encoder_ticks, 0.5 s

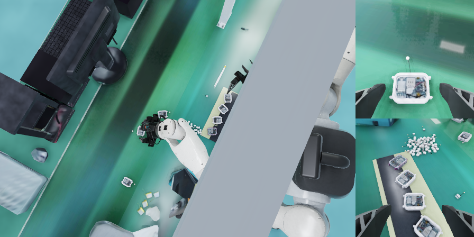R joints -52 30 -3 -136 50 -11 14, 207 -258 100, 46 55 -70, 76 -65 0, 65. L joints 34 -95 -21 -45 -87 25 53, 609 -59 17, 64 -1 -77, -2 -100 0, 66. Camera 427 61 1336, 2 -15 -99, -99 -13 0
1455,2395,2014,505,2618,1921,2206,65,2434,964,1810,1533,1058,2337,2652,66

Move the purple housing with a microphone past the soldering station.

1455,2395,2014,505,2618,1921,2206,66,2428,955,1815,1559,1066,2328,2635,0
